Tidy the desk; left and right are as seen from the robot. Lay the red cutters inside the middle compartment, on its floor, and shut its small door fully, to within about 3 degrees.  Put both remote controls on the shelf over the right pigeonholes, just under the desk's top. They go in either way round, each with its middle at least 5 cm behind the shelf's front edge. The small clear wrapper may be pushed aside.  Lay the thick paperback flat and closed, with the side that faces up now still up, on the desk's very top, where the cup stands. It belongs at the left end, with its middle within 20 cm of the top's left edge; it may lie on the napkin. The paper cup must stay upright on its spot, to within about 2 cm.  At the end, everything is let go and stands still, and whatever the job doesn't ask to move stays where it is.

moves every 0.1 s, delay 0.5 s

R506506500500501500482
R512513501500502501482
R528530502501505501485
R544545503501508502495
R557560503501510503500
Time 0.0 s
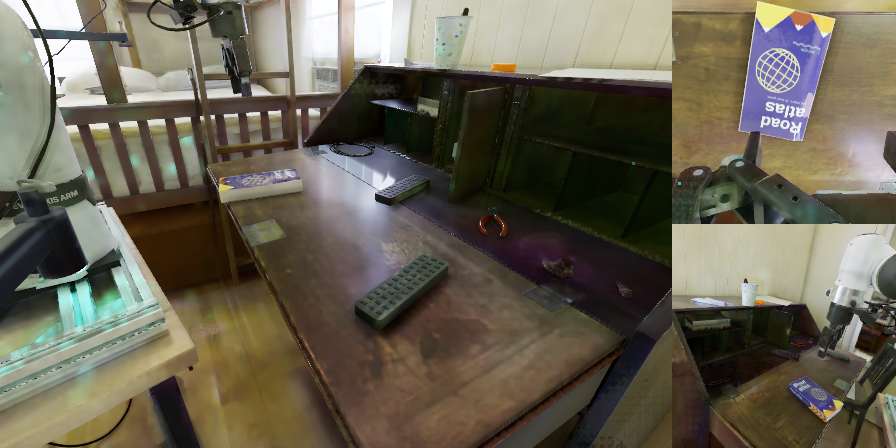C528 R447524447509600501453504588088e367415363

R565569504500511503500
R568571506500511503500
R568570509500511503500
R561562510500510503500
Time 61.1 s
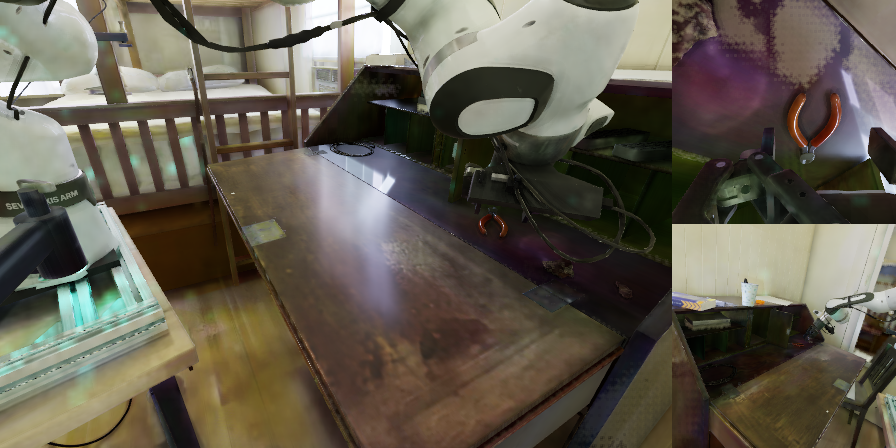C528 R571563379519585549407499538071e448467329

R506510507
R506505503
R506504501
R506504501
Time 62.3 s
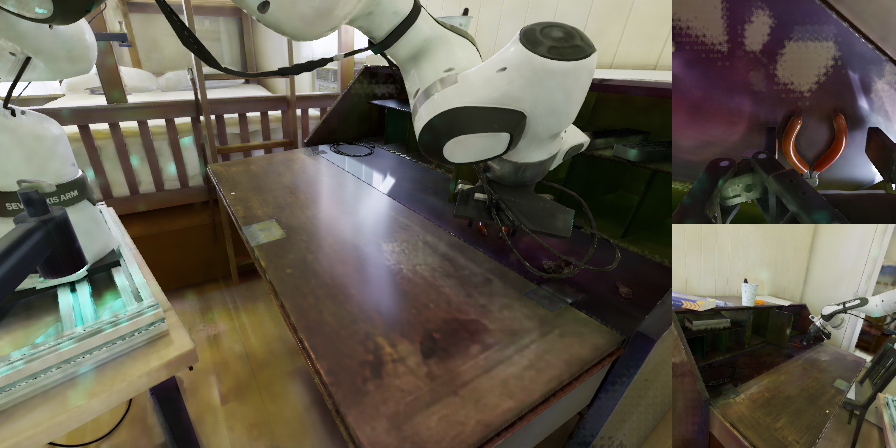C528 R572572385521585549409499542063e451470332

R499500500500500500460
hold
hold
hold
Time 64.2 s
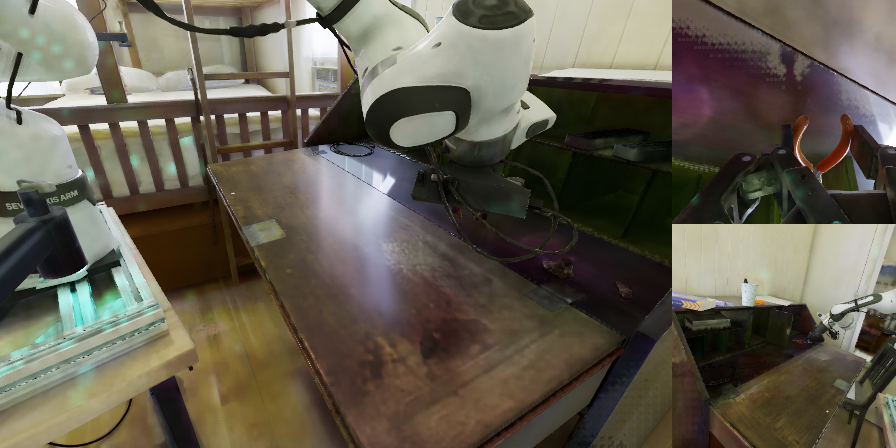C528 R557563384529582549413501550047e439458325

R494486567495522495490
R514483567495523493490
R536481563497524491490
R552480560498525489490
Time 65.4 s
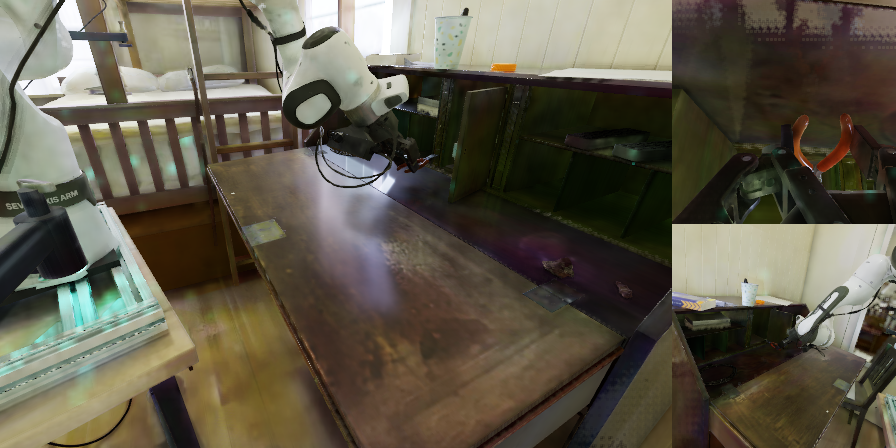C528 R546560442559575530449506586047e444441386

R570504524
R561504523
R548505520
R538506516
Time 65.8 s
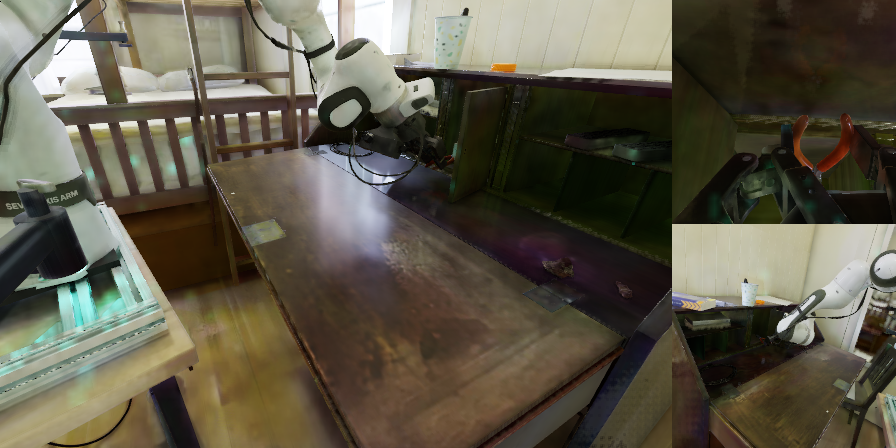C528 R566562451564573526455508589047e448452401

R529505512
R523504509
R517501506
R513497504
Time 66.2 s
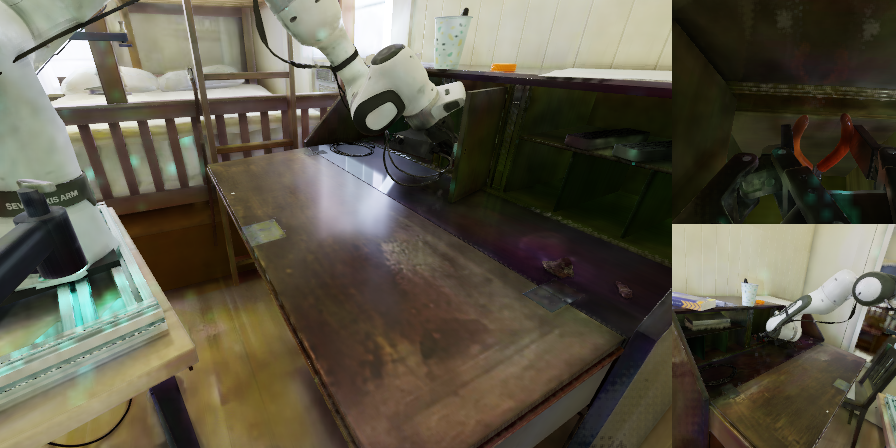C528 R583565457564573525456508589047e451466408

R509497502
R506497501
R504497500
R504497500
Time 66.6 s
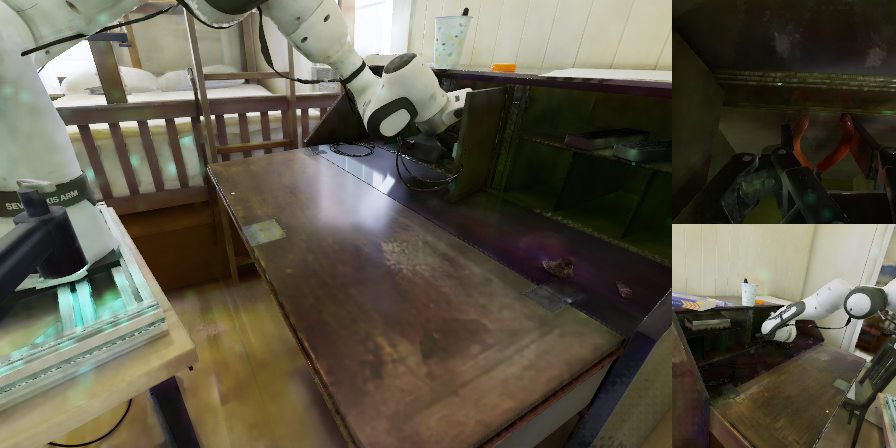C528 R590568460565572525456509589047e453475411

R503497500
R502497500
R501497500
hold
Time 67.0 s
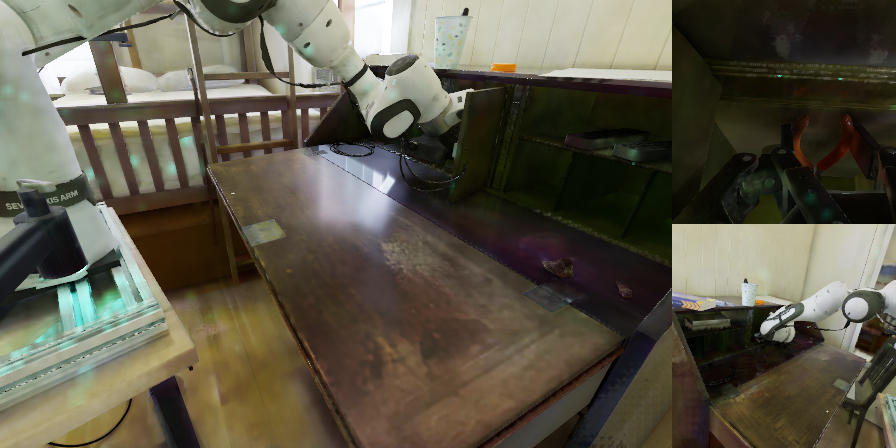C528 R591568461566571525456509589047e454478411

hold
hold
hold
R500500500499500500514
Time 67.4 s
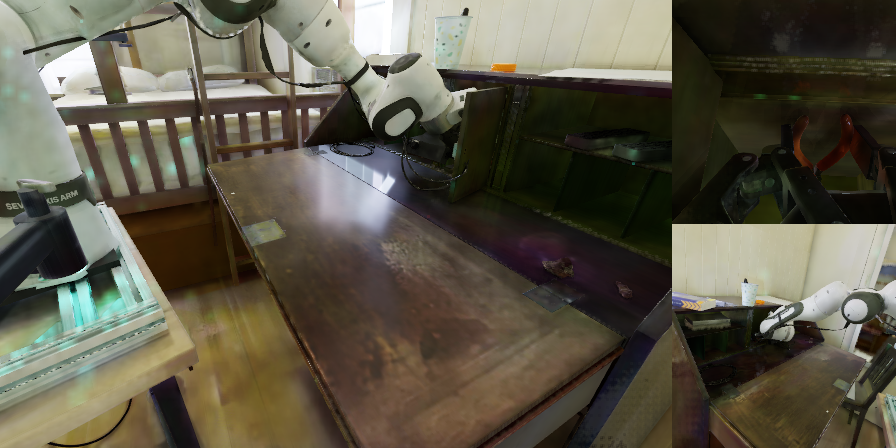C528 R592567461565572525457508590047e454479412

R500500500499500500511
R499500500500500500511
R499501500500500501505
R499502500
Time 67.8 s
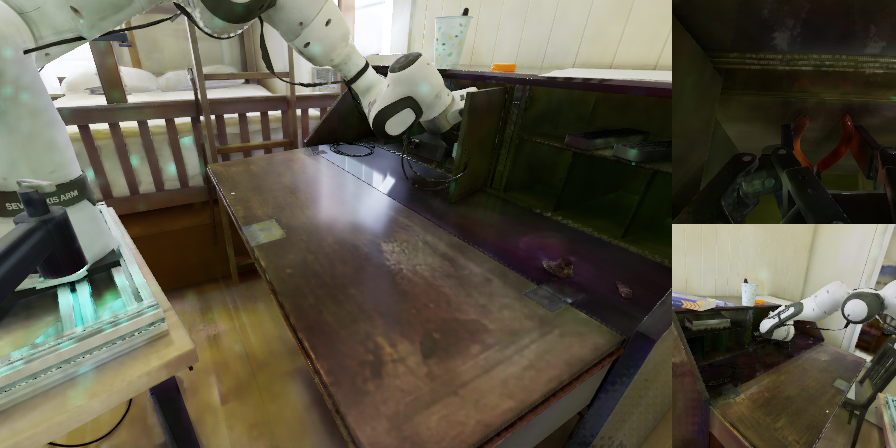C528 R592567461565571525457508590047e454479412

R499502500
hold
hold
hold
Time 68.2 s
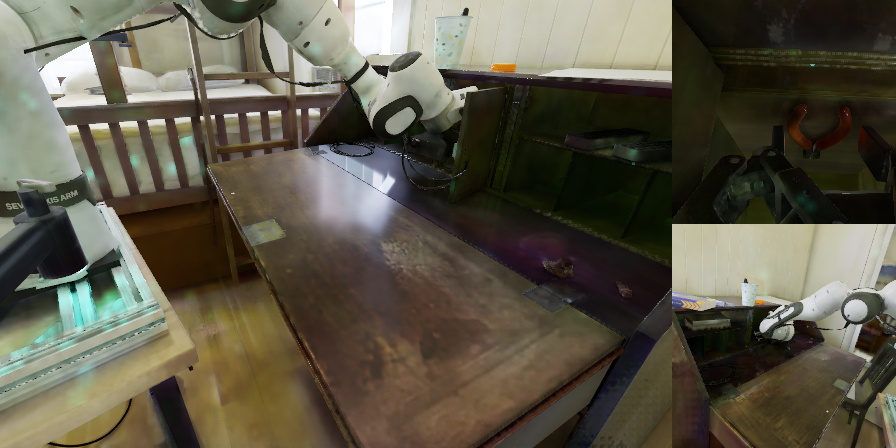C528 R593566461566571525457508590058e453478412

hold
hold
R495494497
R489488495
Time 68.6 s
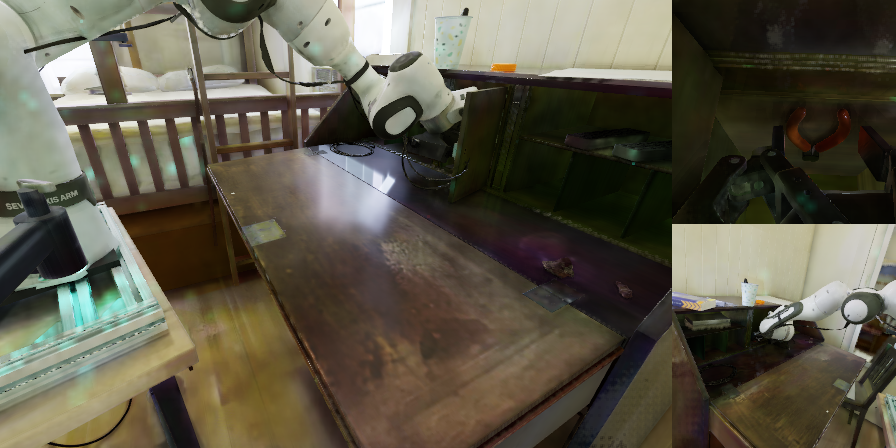C528 R592567461565572525457508590058e453478412

R472483487
R456479479
R434477471
R416476464
R404475459499498501500
R398473456497496502500
R404470450495493505460
R413468445493490508460
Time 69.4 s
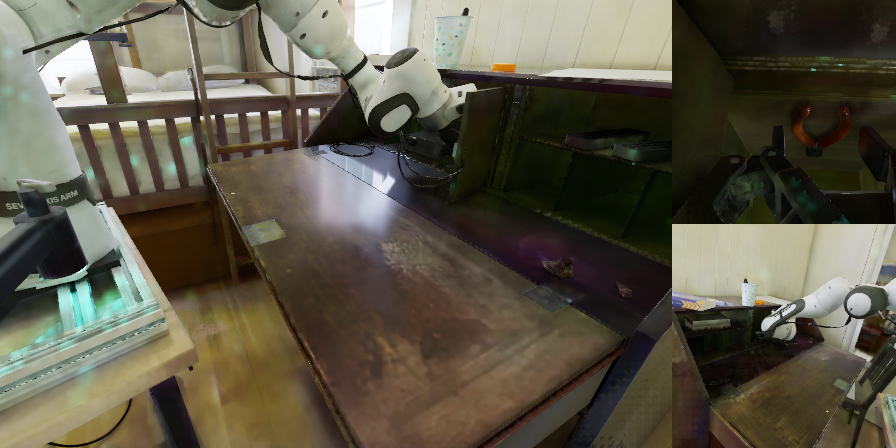C528 R589564458566571524458508591058e452472410

R428464434491486512460
R439464426489482516460
R454467423490479517465
R467470422491478517474
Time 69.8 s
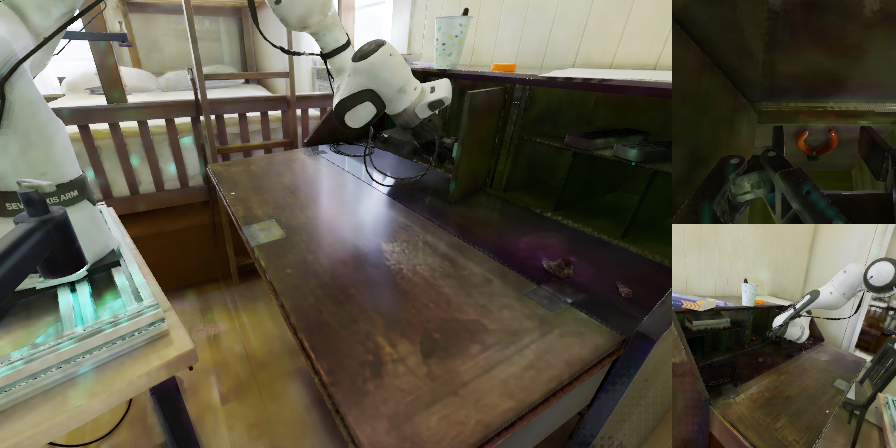C528 R570561447565572525459505591056e449453399

R484478432495477513483
R499487443498477510493e494497451
R518495462502476505500e512515452
R534500475506476501500
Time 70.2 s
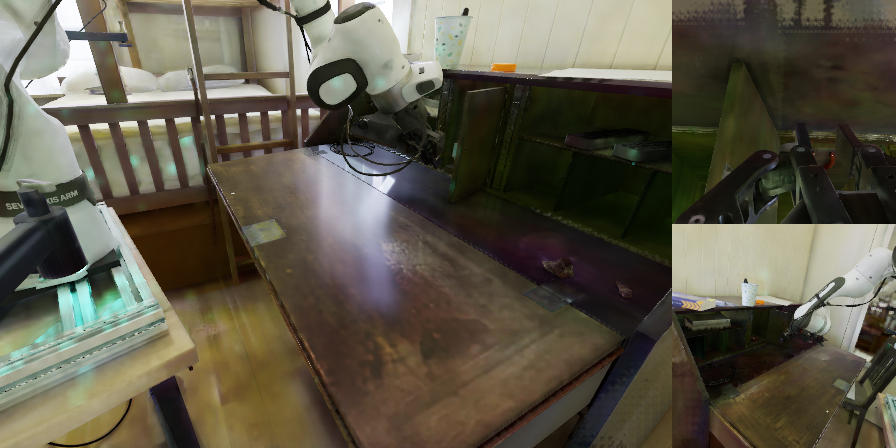C528 R554554428552581526449504586021e440436383

R549506494510476496500
R559511508513476492500
R559512524514478488500
R557511534514480486500
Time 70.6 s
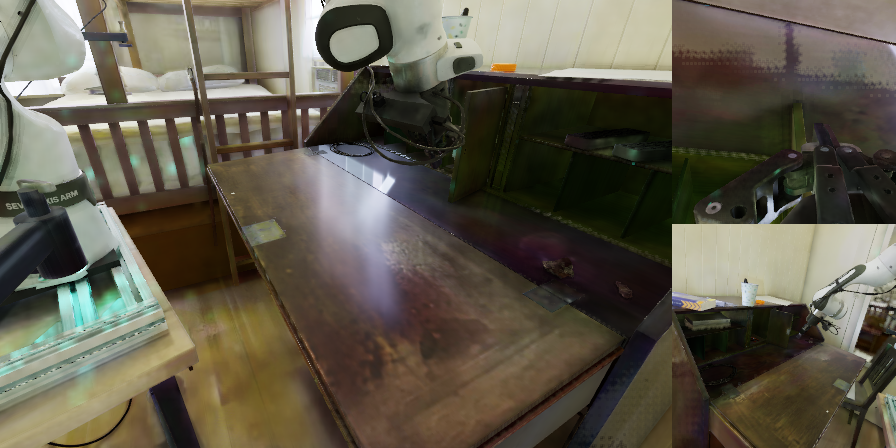C528 R550548406533589531433498574000e434430368

R545507536512485487500
R535503534509488488500
R521498528506493491500
R510494523503496493500
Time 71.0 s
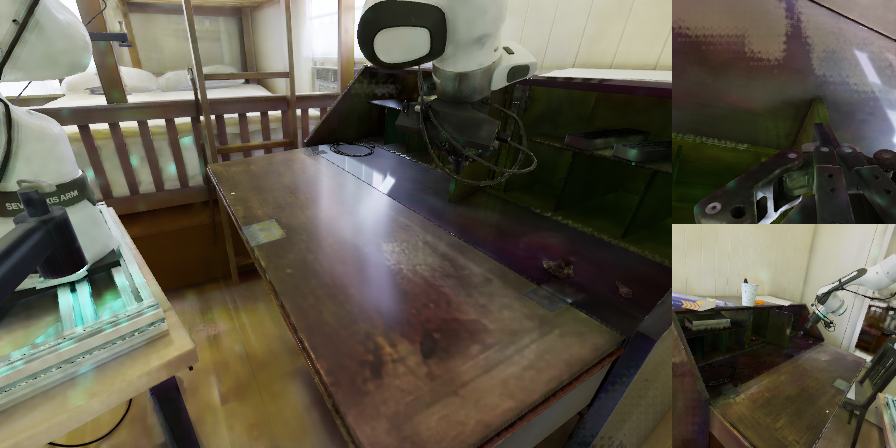C528 R560549401525585546419493558000e441439356

R501492519501499494500
R496492517499501495500
R491493518499503495500
R486494520498505496500
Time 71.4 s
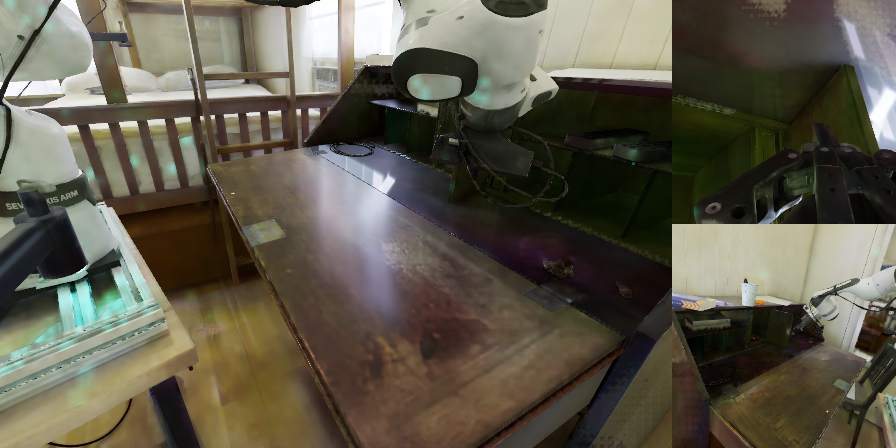C528 R571554411525576559411495545000e450452351

R480493529498510497500
R474492536498514497500
R473490543497516498500
R474490548496517498500
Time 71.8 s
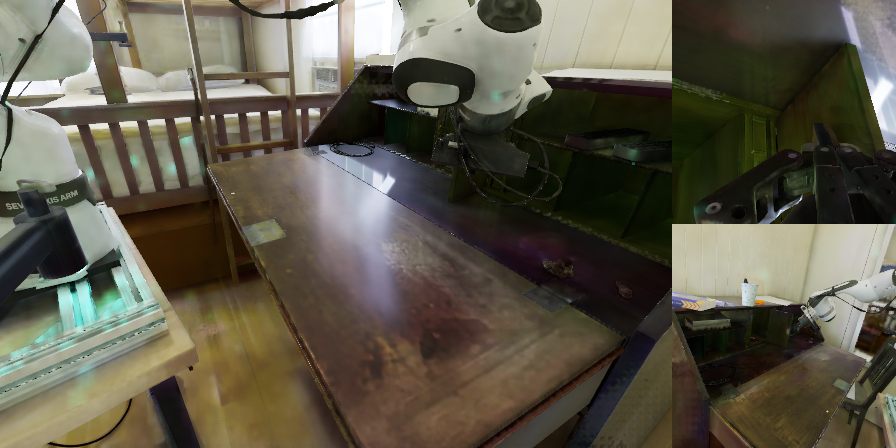C528 R571554417526574562410495543000e452455351

R481489550496518499500
R488488550496519499500
R499488547495519498500
R507488545496519498500
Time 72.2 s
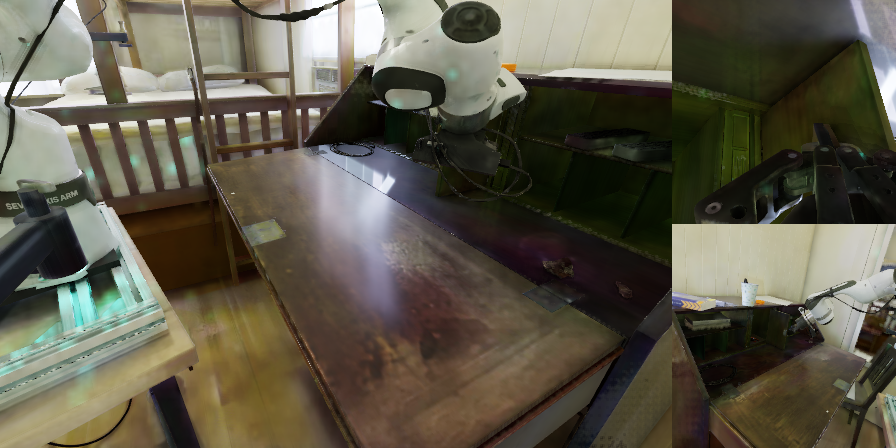C528 R567555426532572561414496550000e452453353

R517486541496519497500
R524484539498518497500
R529483533498516496500
R530484529499515496500
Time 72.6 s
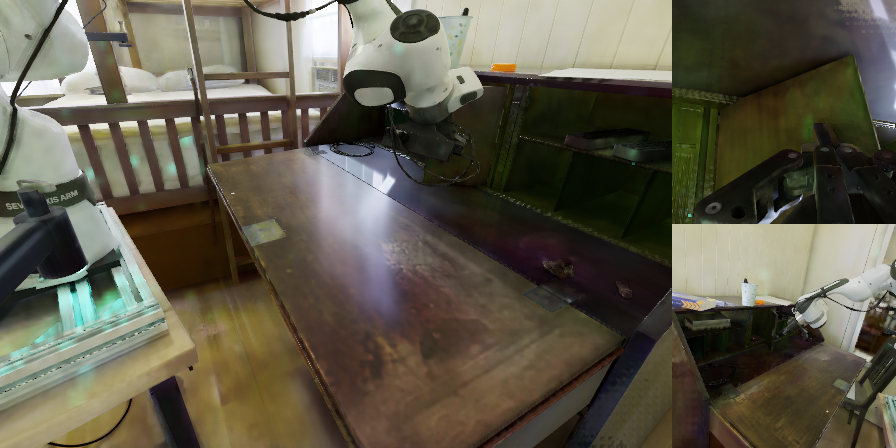C528 R562555443540573555423495563000e452450365

R527486521500512496500
R524490517500509497500
R521495513501507498500
R520498510500506498500
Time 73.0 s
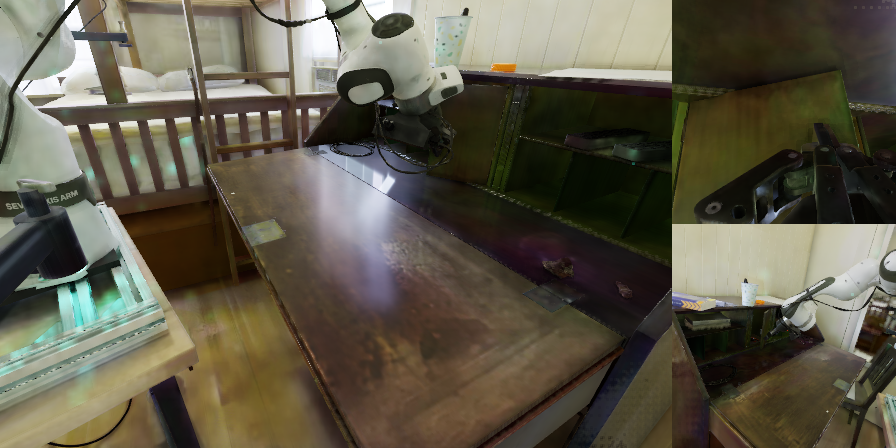C528 R565556456547576545434496575000e451449384

R517499509501505499500
R515499510501504499500
R511498509
R507498507
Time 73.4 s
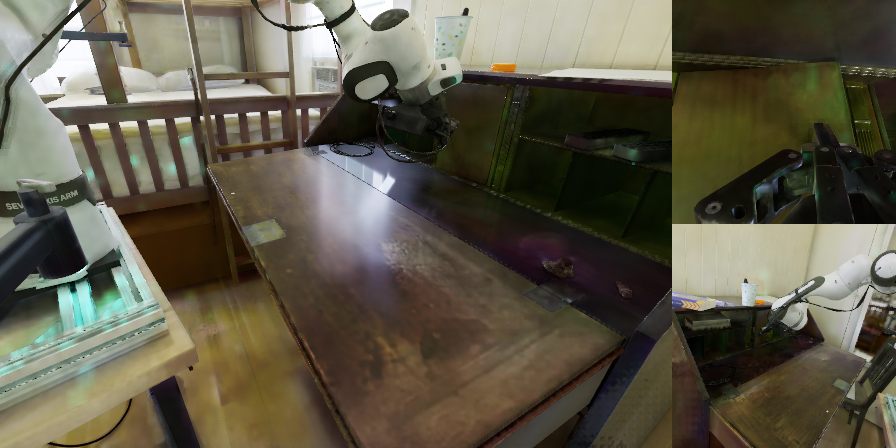C528 R571552463553575539442499582000e449451397

R504499505
R503498504
R503498504
R503498504
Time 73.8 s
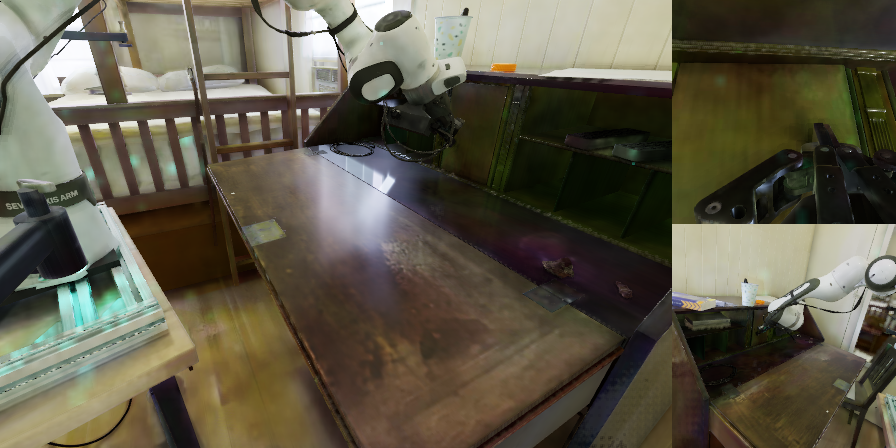C528 R575552464555575536446499584000e449454402

R503498504
R503498504
R503498504
R496496500
R489494496
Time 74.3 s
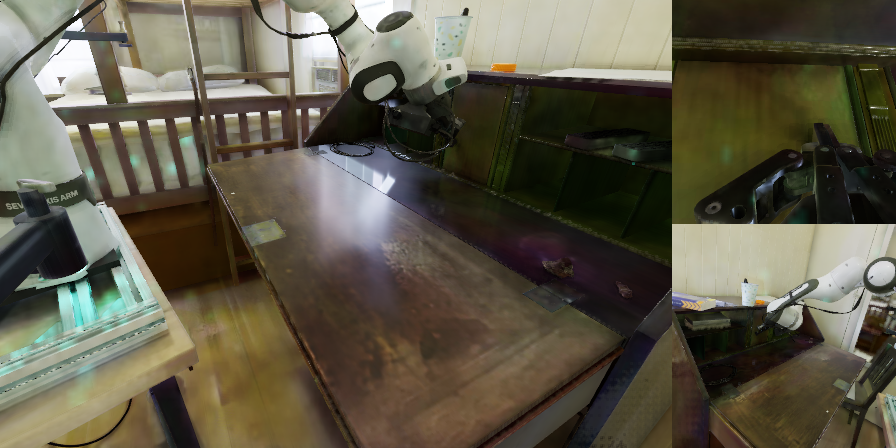C528 R576552465556575536447499585000e449455403

R470487483500500500540
R451481470499500500540
R436472452497500502540
R427464438495499504540
R425460430494499506540
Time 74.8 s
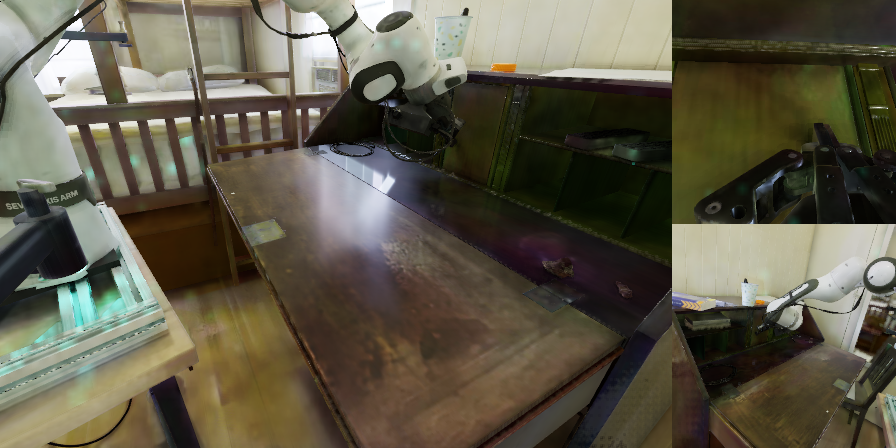C528 R576552465556575536447499585000e448454403

R425459427493499506540
R430465436493499507540
R435471445494498507540
R446480460495498505532
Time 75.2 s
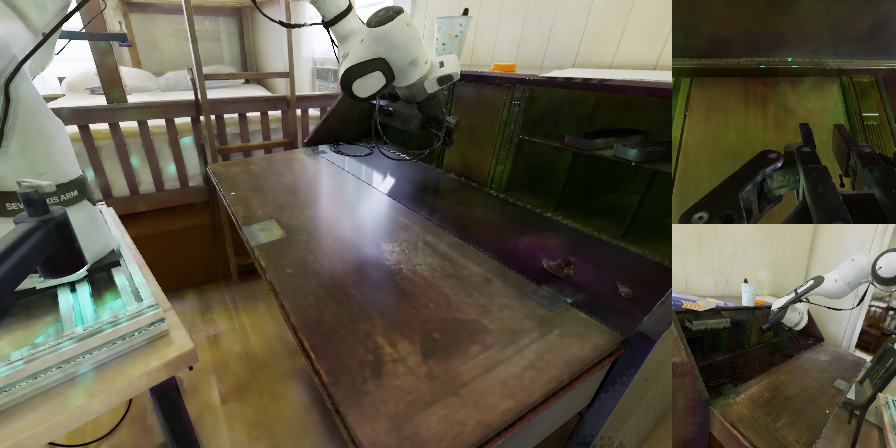C528 R569550458555575536449497586025e445447398

R456486470496498504523
R468493481496498502514
R476496488497497501505
R482498493498497501500
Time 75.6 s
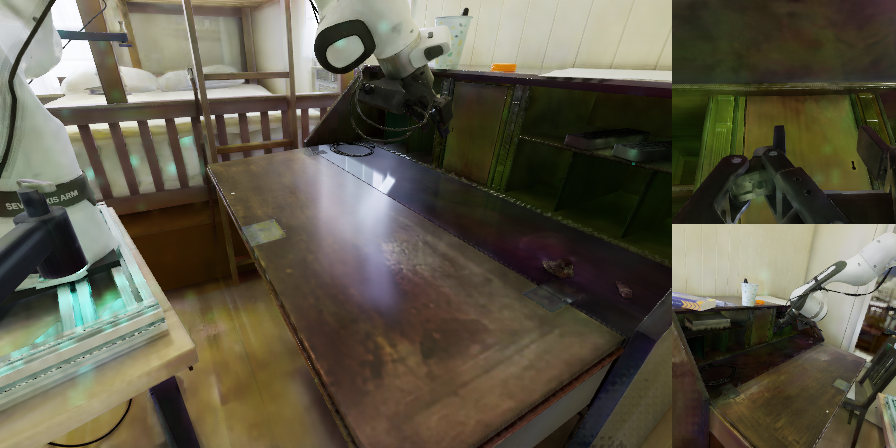C528 R556539440552580532451497587061e433432389

R484499495498497501500
R486498495498497500500
R487497495498498500500
R488497496
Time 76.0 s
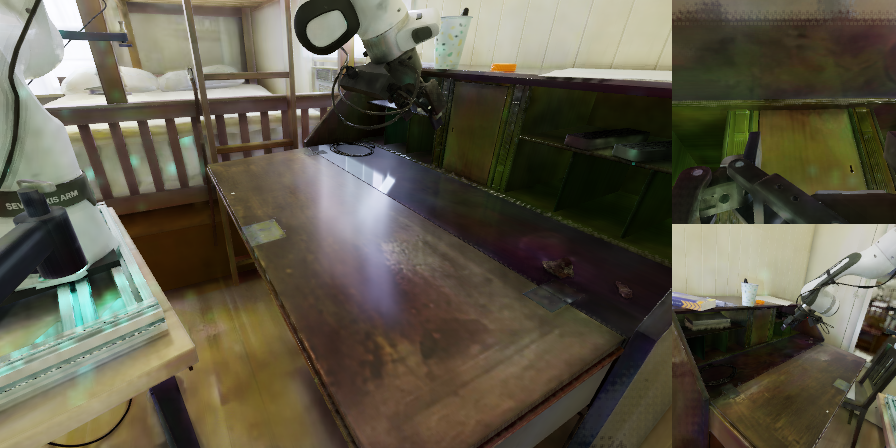C528 R547535432549582530451498587088e425425385

R491497498
R494498499
R498499500
hold
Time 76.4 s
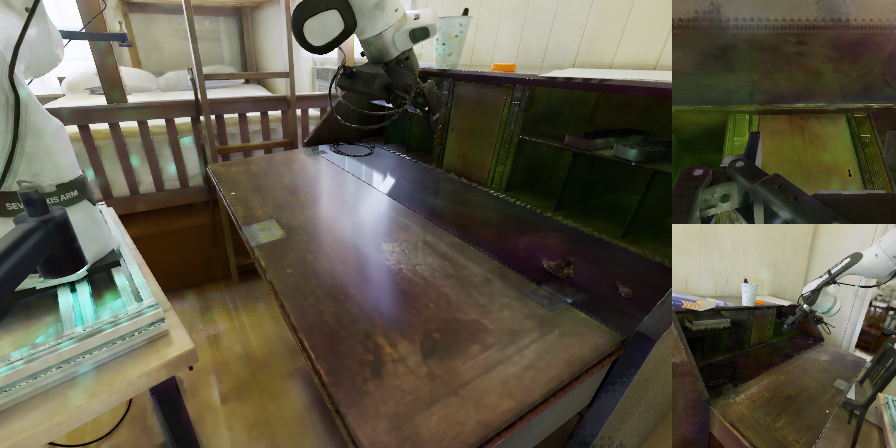C528 R546535431548583529451498587088e424424385

R502501501
R503501501
R503501501
R503501501
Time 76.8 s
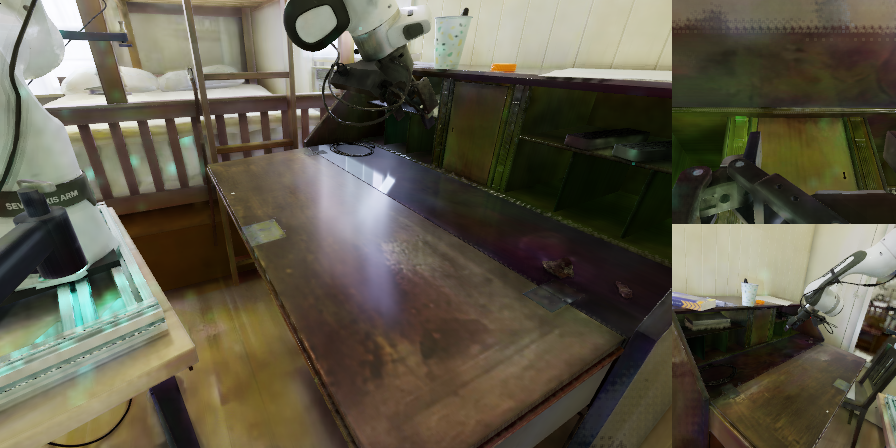C528 R543534430548583529450499586088e421423384

R503501501
R503501501
R503501501
R503501501
R503501501
R503501501
R502501500
R502501500
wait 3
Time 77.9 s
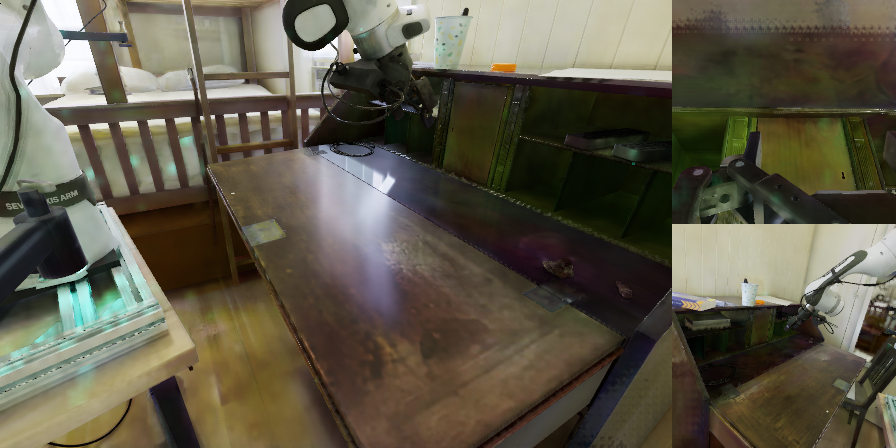C528 R543534430548583529449499586088e421423384

hold
hold
hold
hold
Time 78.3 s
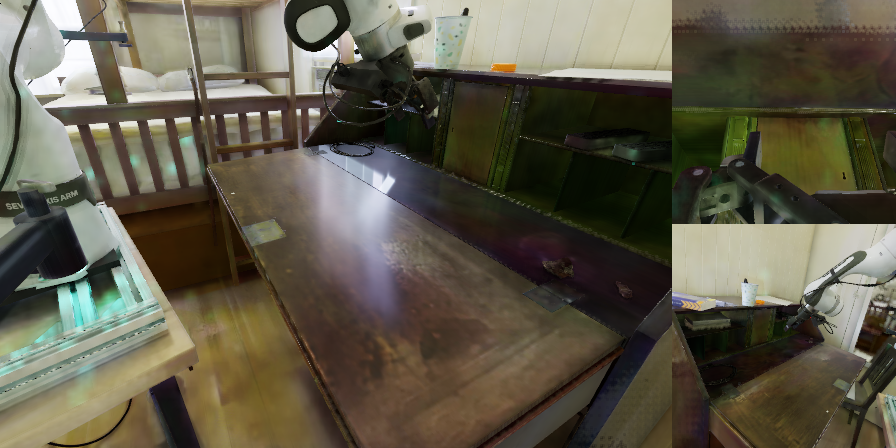C528 R543535431548583529449499586088e421423384

hold
hold
hold
hold
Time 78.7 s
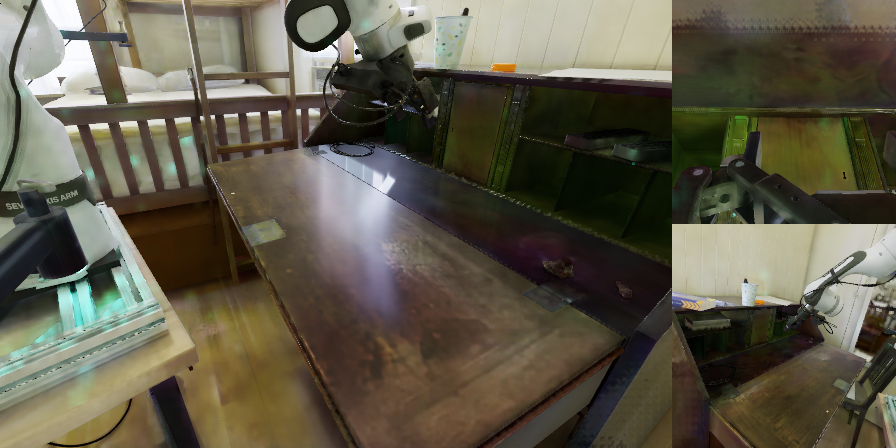C528 R543535431548583529449499586088e422423384

hold
hold
hold
hold
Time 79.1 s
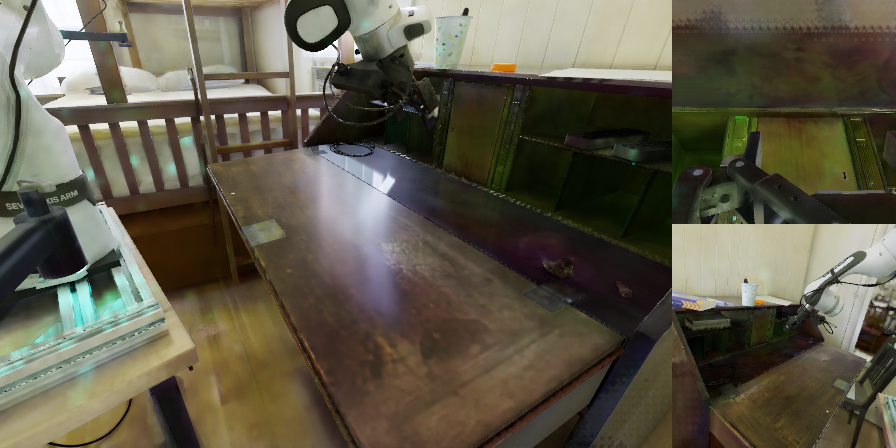C528 R543535431548583529450499586088e422423384

done
